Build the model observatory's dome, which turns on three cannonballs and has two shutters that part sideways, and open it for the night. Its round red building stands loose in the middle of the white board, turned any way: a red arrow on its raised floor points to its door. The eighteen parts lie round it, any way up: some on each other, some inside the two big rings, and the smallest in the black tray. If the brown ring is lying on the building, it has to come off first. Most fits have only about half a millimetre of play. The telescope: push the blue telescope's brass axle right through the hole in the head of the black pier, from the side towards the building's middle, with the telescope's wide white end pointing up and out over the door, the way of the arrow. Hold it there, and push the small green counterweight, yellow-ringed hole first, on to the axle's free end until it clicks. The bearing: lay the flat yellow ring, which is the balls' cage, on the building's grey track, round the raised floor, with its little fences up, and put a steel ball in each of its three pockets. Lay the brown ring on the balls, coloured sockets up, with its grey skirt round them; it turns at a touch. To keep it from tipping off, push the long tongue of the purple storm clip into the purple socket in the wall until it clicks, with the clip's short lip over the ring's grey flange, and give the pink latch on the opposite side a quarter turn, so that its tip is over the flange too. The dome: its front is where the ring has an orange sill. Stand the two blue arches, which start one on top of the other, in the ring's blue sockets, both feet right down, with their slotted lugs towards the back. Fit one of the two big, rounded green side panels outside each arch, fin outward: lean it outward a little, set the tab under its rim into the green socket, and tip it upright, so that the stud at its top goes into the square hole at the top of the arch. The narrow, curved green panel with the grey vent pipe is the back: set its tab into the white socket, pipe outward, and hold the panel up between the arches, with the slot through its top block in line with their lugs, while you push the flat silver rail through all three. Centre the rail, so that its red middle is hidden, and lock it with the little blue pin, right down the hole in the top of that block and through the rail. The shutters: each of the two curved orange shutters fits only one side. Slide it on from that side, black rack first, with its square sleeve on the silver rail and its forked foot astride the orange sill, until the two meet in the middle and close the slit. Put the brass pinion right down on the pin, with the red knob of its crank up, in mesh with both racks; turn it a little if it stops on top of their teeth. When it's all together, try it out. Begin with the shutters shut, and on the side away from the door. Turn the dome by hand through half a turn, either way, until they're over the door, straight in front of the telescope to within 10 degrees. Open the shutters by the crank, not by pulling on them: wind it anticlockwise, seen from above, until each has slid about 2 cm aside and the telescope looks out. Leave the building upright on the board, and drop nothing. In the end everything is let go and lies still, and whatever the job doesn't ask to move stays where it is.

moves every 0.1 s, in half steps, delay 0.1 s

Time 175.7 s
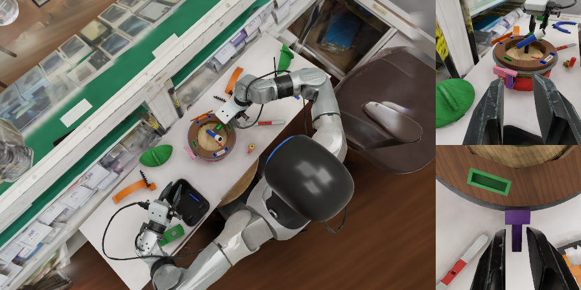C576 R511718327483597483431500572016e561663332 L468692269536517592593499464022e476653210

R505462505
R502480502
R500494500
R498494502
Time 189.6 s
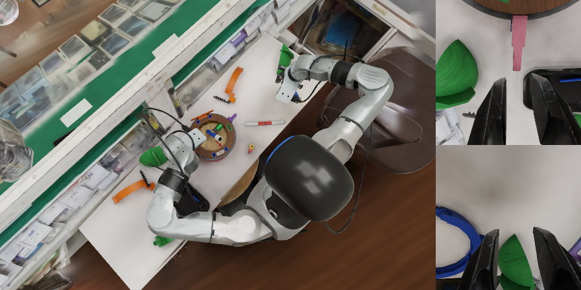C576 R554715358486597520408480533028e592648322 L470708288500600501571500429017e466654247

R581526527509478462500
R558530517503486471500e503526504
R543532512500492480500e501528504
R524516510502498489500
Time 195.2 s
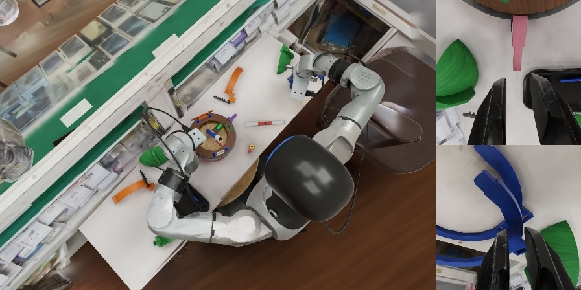C576 R569722366508596527402502520012e591654324 L470708288500600501571500429017e466654247

R498496500
hold
hold
hold
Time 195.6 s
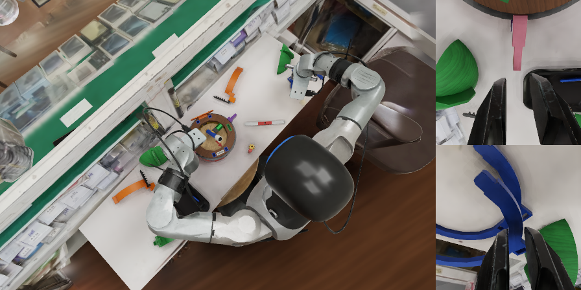C576 R569722366507596527402502520012e591653324 L470708288500600501571500429017e466653247

hold
R484486491498494509490 L507480507506498491514
R468474480495488515490 L517462515515498481514
R434466456492474530490 L536452528530498464507
R411464438487466539490 L548452538542498451500
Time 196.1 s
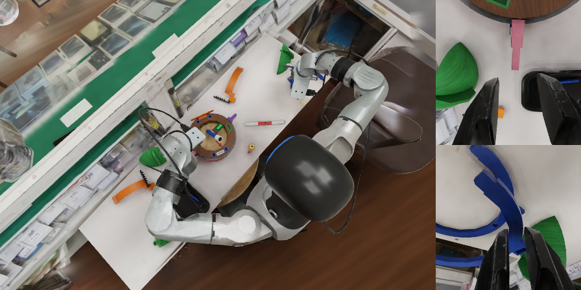C576 R566718364501597526401496516012e592651323 L471704289507600506572499430030e466653244

R400462425486458545490 L553456541546500442500
R397462422487456547490 L551454545550502442500
R401462419488456545490 L547452542550502440500
R403460417488456545490 L542452537549502438500
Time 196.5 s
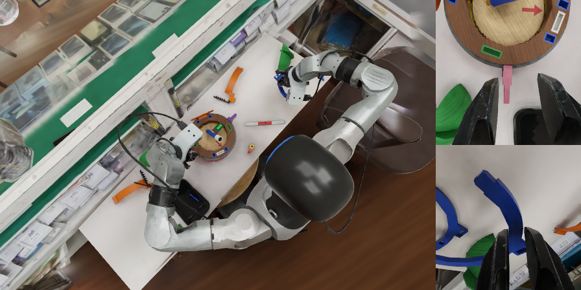C576 R549711353470594516405471494012e593646321 L479699294538588529572492431030e465658237

R408458414492454544490 L537450532547502436500
R410454415494452542490 L532448528545502436500
R414452413496450542490 L527446521541502435500e508554488
R416452412498450541490 L523446514538502432500e511560494
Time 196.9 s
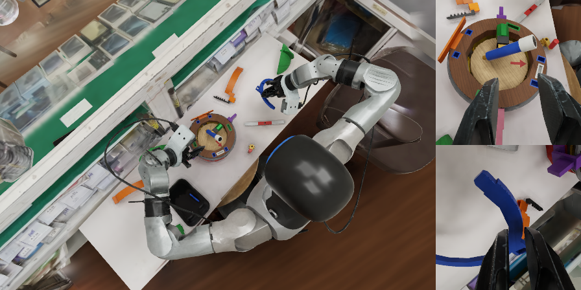C576 R533703339444583500420446472012e593644320 L485693299566559547568483428030e466665232

R421450407499448539490 L514444508535500430500
R423448407499446539490e489542518 L506440501533500430500
R429446406501444536490e482552524 L504444497528498436500
R431442407505444538490 L503450493523498441500
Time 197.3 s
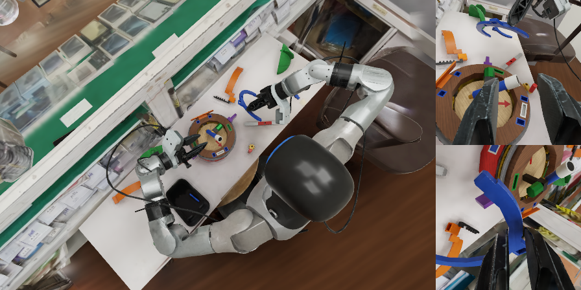C576 R519695323429567479447430452012e592648323 L488687300581519555558470425030e468674232

R441442418510450531490 L505456495519498450500
R451454424509456525490 L507460497514498455500
R464464438505464517490 L513466502510498468500
R469470447505472513490 L518472507508498476500
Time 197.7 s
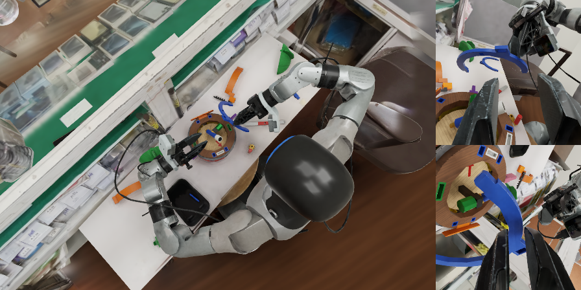C576 R508685309426555460478425438012e586656327 L489681300581491557550461423030e470679231

R477478464501482506490 L515480505506500487500
R480482471498490502490 L510488500502500491500
R490490480496494501490 L504492497503500493500
R496496489 L504492497
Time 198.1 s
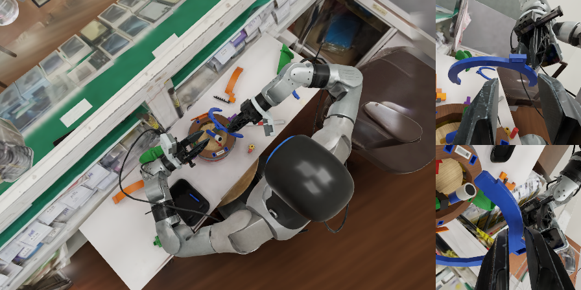C576 R504681303429552454489426434012e580657330 L490679301580485558548459422030e471681231

R497498494 L502492498
R497498494 L504492497
R498498492 L502494498
R498498492 L502496500
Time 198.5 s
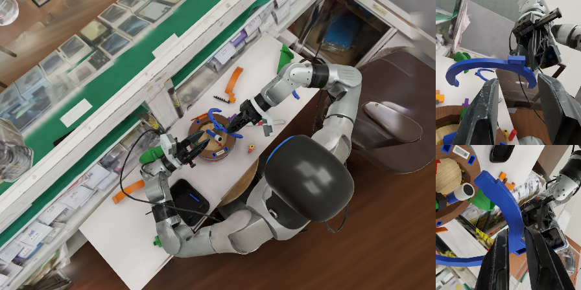C576 R504681303429552453489426434012e580658330 L491678301580483558548459422030e471681231

R499498494
hold
hold
hold
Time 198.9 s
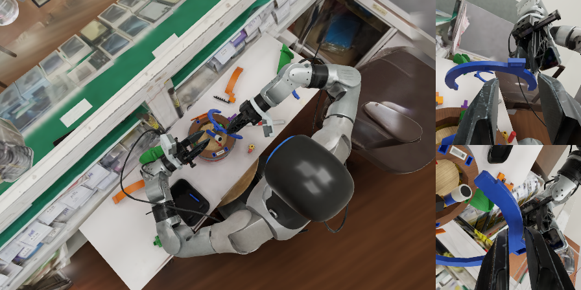C576 R504680302429552453489425435012e579658330 L491678301580483558547459422030e471681231

hold
L514498508
L523496514502500502500
L527494515
L516496509
L514498510
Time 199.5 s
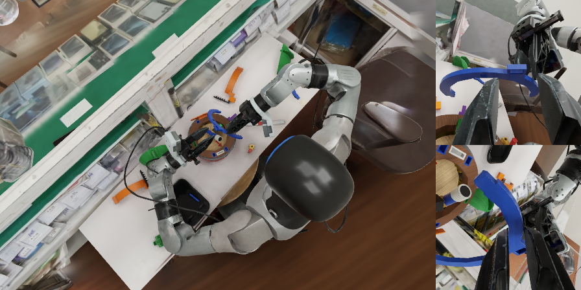C576 R504680302429552453489425435012e579658330 L494677303580482558548460422030e471682232

L514498510
L516498509
L511498506
L511498506
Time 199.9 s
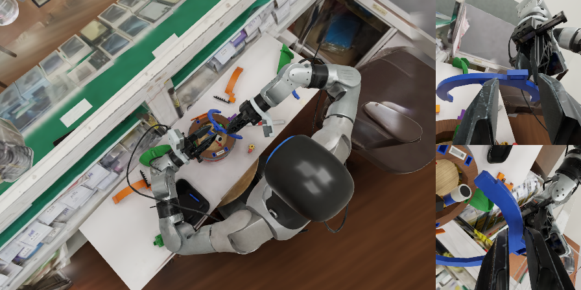C576 R504680302429552453489425435012e579658330 L496677304579482558548461422030e472682232

L512498508
L514498508
L514498508
L509500506
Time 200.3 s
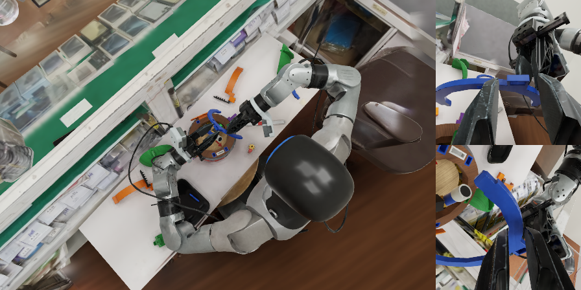C576 R504680302429552453489425435012e579658330 L497676305579482558548461422030e472683233

L507502503
L504504501
L504504501
L504504501
L504504501
L504504499
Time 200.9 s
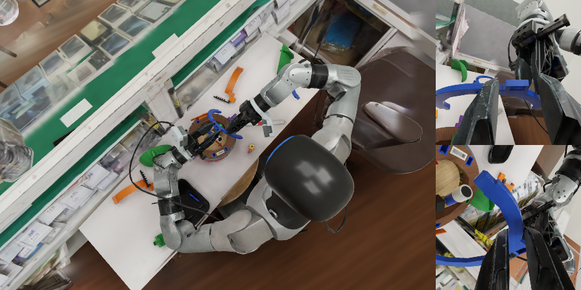C576 R504681302429552453489425435012e579658330 L498676306580482558548461421030e472683234

L502504500
L502504500
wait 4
L502502500498500500470
L502502500500500500470
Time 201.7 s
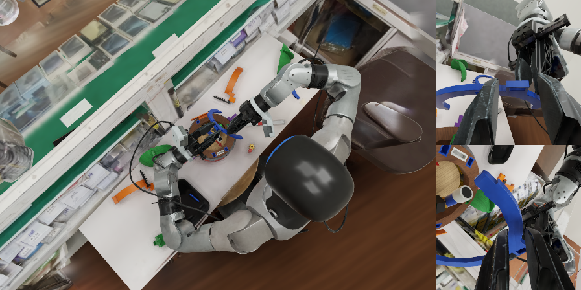C576 R504681302429552453489425435012e579658330 L498676306580482557548461421025e472683234

L500500500500500500482
L500500500500500500482
L500500500500500500482
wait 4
R498498502500500500514
R498498502500500500508
R500498500500500500505
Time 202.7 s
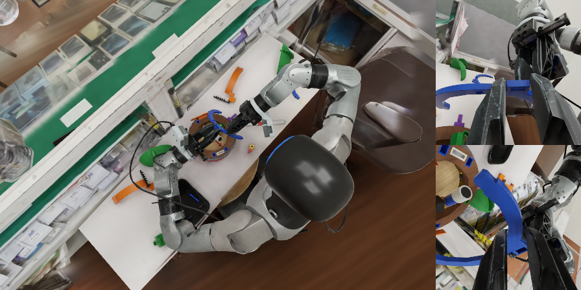C576 R504680302429552452489425435018e579658330 L498676306580483557547460422019e472683234

R504504497
R504504497
R502504500
R502504502
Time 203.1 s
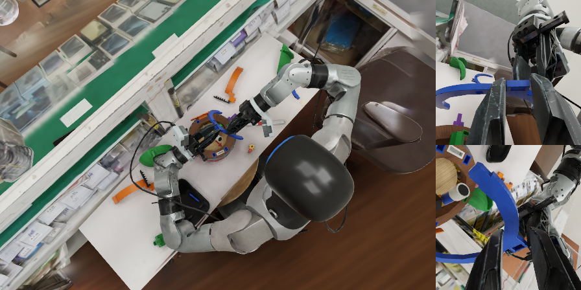C576 R503680302428551452490425435021e580657330 L499676306580483557547460422019e472683234

R502504500
R513496506
R523488514
R532482518
R532484520
R523490512
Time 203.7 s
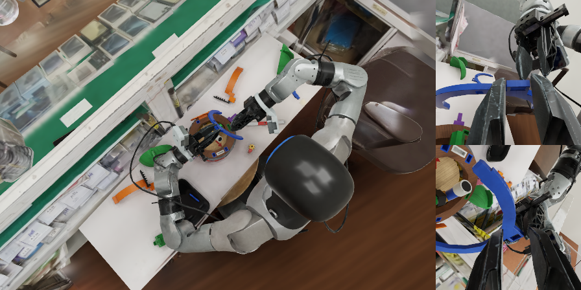C576 R507677304428551452490425435020e582655329 L499677306580483557548460422019e472683234

R511498506
R504504501
R505506503
R505506503
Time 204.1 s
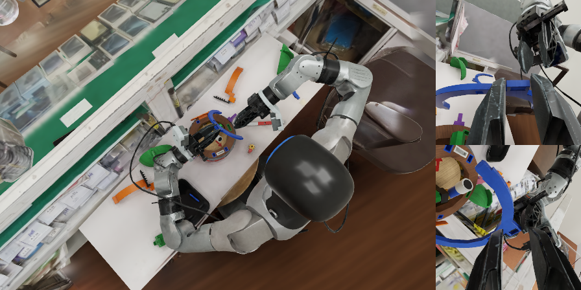C576 R509676305428551452490425435020e584653328 L498676306580483557548460422019e472683234

R505506503
R502506502
R500504502
R500504502
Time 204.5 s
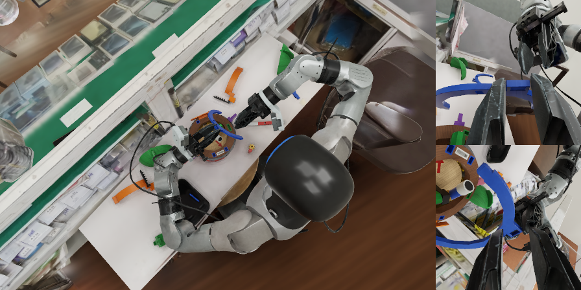C576 R509676305429551452490425435020e584653328 L498676306580483557548460422019e472683234

R500504502
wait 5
R506496511492508500500 L506488499498504511490
R512492522481518497500 L514476497496510521490
R512490532464532495500 L523484494492518542490
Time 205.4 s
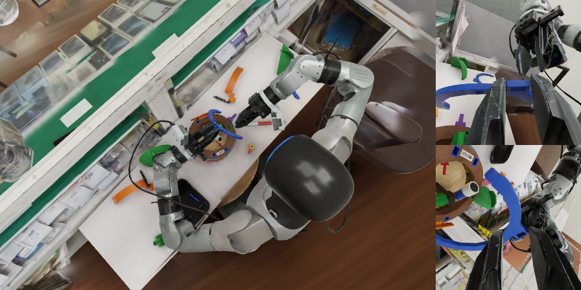C576 R510677307428552453486424437020e585653327 L499675306581486557548462421019e471681234

R509488535454540495500 L524502489488522555490
R507494537448544492500 L520532488488522565490
R506498540445544488500 L512548488490522567490
R508502541442542485500 L507560493498518564490
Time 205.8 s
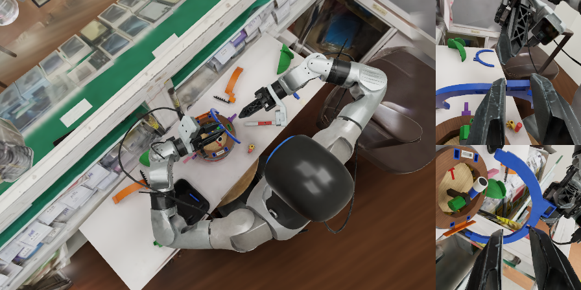C576 R513678313421546459468412464020e591650324 L502674305588515546548476416019e467672238

R512508542442540483500 L502564498503514558490
R516512542439538479500 L500562502505512548490
R518514541439536479500 L501554504508512541490
R520514539439534477500 L501546506506508531490
